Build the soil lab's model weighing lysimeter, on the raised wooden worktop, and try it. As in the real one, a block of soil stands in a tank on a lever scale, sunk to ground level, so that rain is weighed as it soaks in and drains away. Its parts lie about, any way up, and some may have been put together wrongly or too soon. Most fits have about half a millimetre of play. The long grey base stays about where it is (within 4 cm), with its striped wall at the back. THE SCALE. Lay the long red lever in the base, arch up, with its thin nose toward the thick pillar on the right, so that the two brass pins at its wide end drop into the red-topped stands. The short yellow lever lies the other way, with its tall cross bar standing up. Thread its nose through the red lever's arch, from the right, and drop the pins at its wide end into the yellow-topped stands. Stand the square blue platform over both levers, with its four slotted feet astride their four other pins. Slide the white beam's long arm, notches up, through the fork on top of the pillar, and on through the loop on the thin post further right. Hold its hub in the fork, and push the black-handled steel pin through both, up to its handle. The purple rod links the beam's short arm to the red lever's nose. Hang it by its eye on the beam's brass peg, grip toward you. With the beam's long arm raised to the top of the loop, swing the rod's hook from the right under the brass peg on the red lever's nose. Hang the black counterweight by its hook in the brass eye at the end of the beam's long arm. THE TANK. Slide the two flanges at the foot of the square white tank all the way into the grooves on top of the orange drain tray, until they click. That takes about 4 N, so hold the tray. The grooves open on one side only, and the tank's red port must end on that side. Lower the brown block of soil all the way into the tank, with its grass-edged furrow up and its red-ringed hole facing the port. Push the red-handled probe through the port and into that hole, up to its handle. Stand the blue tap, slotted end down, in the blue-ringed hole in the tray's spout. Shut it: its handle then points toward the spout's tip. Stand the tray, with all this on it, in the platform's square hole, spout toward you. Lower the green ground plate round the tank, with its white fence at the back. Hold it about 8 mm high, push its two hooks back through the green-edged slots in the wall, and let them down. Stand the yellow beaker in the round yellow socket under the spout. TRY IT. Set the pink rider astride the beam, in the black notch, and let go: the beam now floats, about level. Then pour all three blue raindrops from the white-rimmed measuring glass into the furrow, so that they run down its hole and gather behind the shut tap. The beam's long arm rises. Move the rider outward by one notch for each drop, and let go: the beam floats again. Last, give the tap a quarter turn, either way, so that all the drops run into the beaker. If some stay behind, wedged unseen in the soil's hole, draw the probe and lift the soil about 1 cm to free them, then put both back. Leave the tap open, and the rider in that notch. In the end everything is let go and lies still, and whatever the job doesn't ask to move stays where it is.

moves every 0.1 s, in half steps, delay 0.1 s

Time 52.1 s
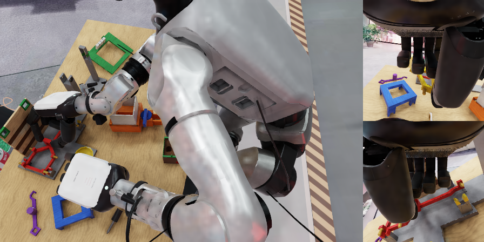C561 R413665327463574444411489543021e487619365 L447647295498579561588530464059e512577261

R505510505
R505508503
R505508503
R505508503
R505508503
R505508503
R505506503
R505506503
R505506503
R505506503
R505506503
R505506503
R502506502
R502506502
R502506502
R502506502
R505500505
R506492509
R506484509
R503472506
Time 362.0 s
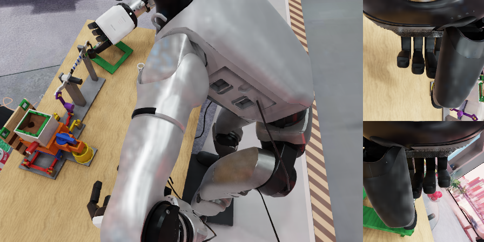C561 R433662419441577526451491413068e507602415 L462656294457508590578453541057e489578261

hold
hold
hold
R498500498500500500460
R500500498500500500460
R500500498500500500461
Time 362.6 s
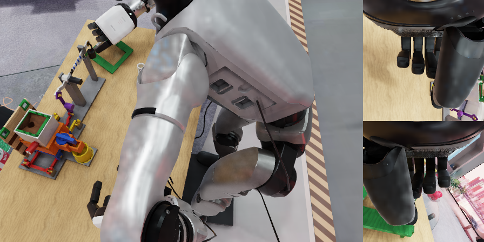C561 R433662419442577526450492414042e507602415 L462656294457508590578453541057e489578261

R500500498500500500464
R502500500500500500464
R502500500500500500464
R505480505497500496490
R506460513495502493490
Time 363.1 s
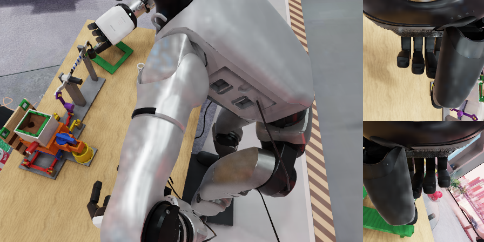C561 R433662419442577526451492413042e508599416 L462656294457508590578453541057e489578261

R516442512492504487490
R521432505488506488490
R533432490484510487490
R539434479482512489490
R522436476483510497490
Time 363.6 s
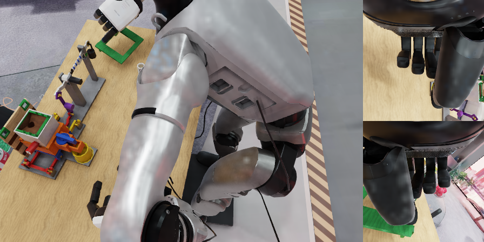C561 R447655421460588523445497416042e514586420 L462656294457508590578453541057e489578261

R503418469485512505490
R507408468487514504490
R518424450491508497490
R507444432495500497490
R502468437
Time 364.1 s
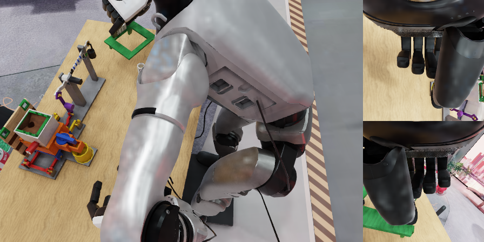C561 R453642412465592517438491422042e525577419 L462656294457508590578453541058e489578261

R504482437497500494490
R504490439497500494490
R504492439497500494490
R502494463
R501496471
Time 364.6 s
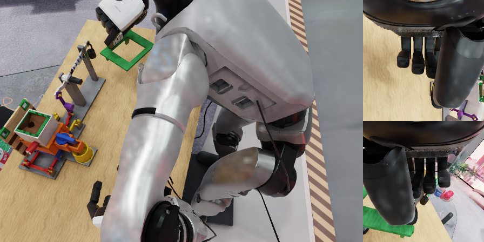C561 R453640398468594515439492421042e527576419 L462656294457508590578453541058e489578261

R502498473498504498490
R503498471
R502498475
R503498481
R501498484500502498490
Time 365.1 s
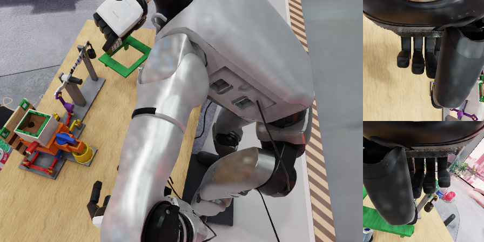C561 R453639392469594514438492422042e527577419 L462656294457508590578453541058e489578261

R502498486
R502498486
R502500486
R502500489
R501500496
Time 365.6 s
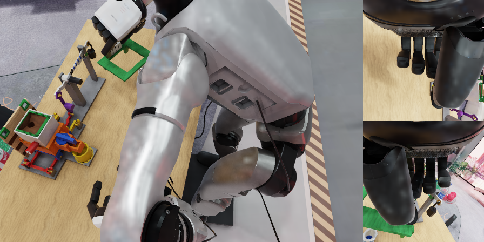C561 R453639389470594514438492422042e527577419 L462656294457508590578453541058e489578261

hold
hold
hold
Re515526493
Re526552486
R508506499e529572479
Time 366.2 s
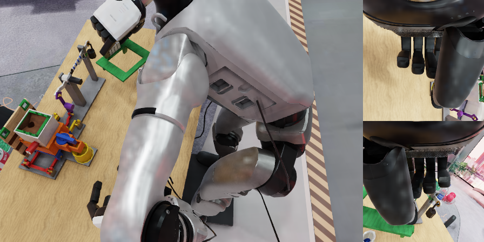C561 R451637389467594513437489424042e528581418 L462656294457508590578453541058e489578261

R516516499501496492490e520574474
R514514498499498494490e513580469
R510510496e506584464
R505506495e497590460
R501502494e485592456
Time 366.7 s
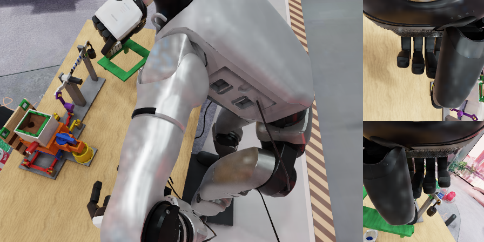C561 R453639389471595514437491423042e532595412 L462656294457508590578453541058e489578261

R499500494e482572464
R500498490
R498496488
R492494491
R493494495
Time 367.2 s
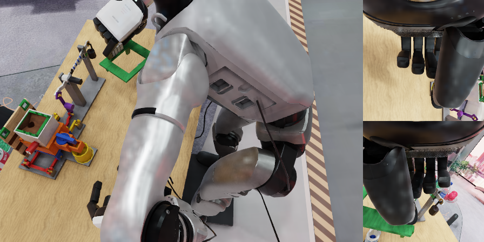C561 R454639389471595513437491423042e531603408 L462656294457508590578453541058e489578261

R495496497
hold
hold
hold
hold
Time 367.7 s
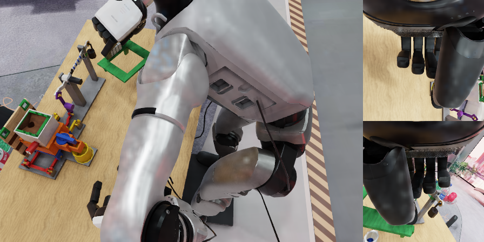C561 R453639388470595513438491422042e529605408 L462656294457508590578453541058e489578261

hold
R497496470500486500490
R494490440502472500490
R497492434502470498490
R500492425500468498490
R499492421500466498490
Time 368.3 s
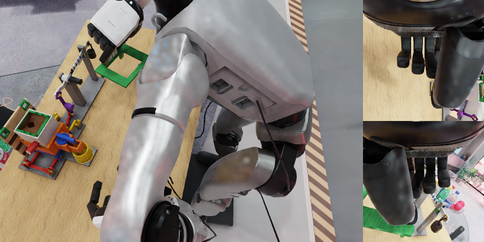C561 R451637379468594509450492414042e523604411 L462656294457508590578453541058e489578261

R498492427500468498490
R502494425499468496490
R501494421499468496490
R501496431499472496490
R504500428499470494490
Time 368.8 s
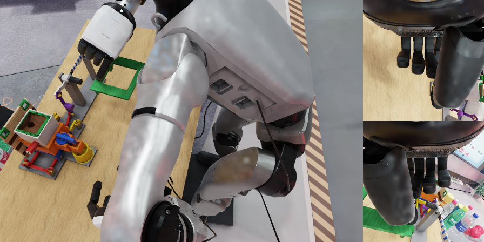C561 R449633363465594501474492404042e510603414 L462656294457508590578453541058e489578261

R502498427499468494490
R501498435501470496490
R498498438501474492490
R488492437503474493490
R481484436501474494490
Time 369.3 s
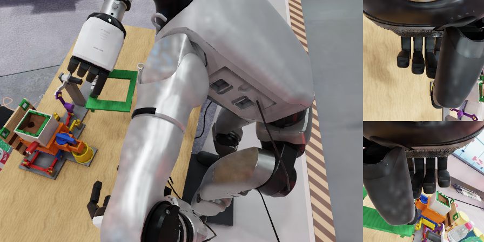C561 R445629348465593493495491401042e494602412 L462656294457508590578453541058e489578261

R467476449503480493490
R446462458503488493490
R428450467501496496490
R423452474
R420466483501510496490
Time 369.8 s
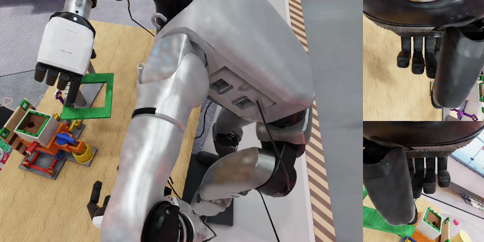C561 R431619337468594490505491400042e474597402 L462656294457508590578453541058e489578261

R418474483502518498490
R440486492502516500490
R434492495502522502490
R428494492501526504490
R440490492499522506490
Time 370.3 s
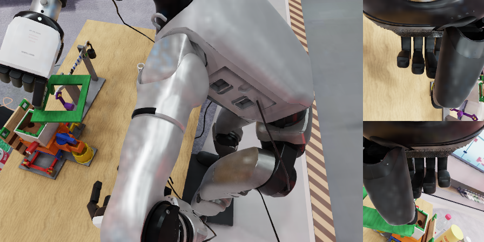C561 R421619334471596495493492401042e468593395 L462656294457508590578453541058e489578261

R442492493501522506490
R444490493499522506490
R442492491501524506490
R457488497501516508490
R461484498501514508490
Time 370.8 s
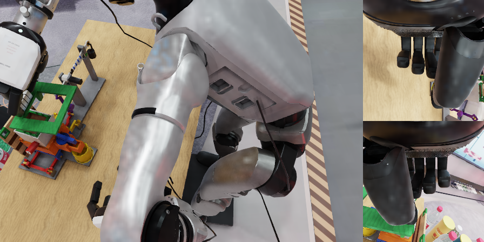C561 R413621332471596499479493402042e465594390 L462656294457508590578453541058e489578261

R465484496499512508490
R463482496499512508490
R466482493499510508490
R469482495499510508490
R469480495500510510490
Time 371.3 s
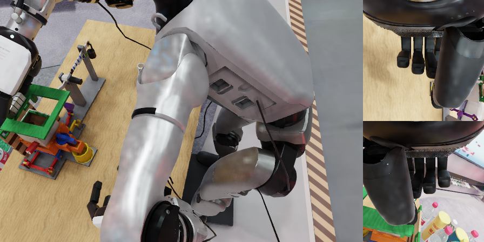C561 R409623331472596502472493404042e465594388 L462656294457508590578453541058e489578261

R468478493500510510490
R473480494499506508490
R477478498501504508490
R483476497499502508490
R486476498502502510490
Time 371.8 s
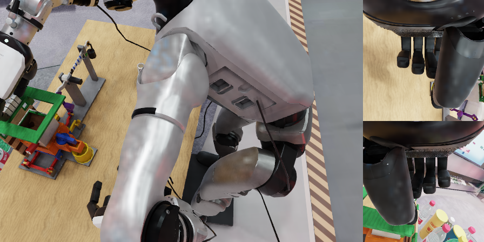C561 R406623331472596503468493405042e464594386 L462656294457508590578453541058e489578261

R486476498500500510490
R488476498502500510490
R491480495499498506490
R494486499
R496492499
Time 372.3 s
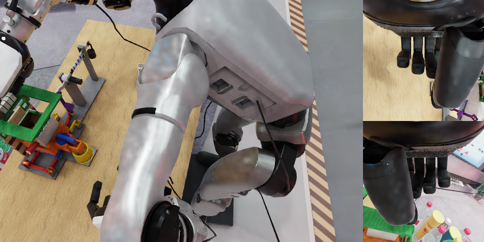C561 R405621331468595503469492405042e464593386 L462656294457508590578453541058e489578261

R498496500
hold
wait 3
R500514500
R500530500
R500540500
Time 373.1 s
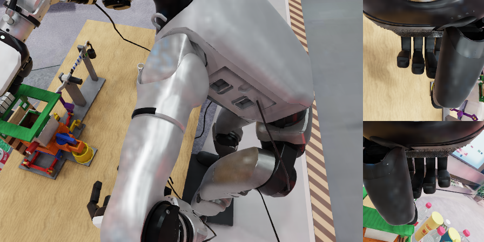C561 R404622330467595502469491405042e464594386 L462656294457508590578453541058e489578261

R500544502
R500542502
R500538502
R502528502
R502526502
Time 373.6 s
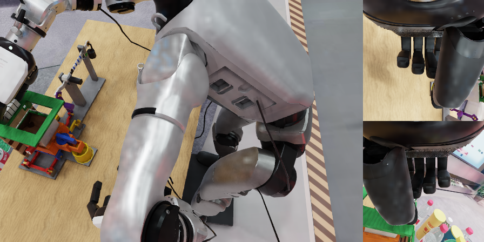C561 R404628331467594502469491405042e465596386 L462656294457508590578453542058e489578261

R504526499
R502528500
R504528499
R502526500
R504528501
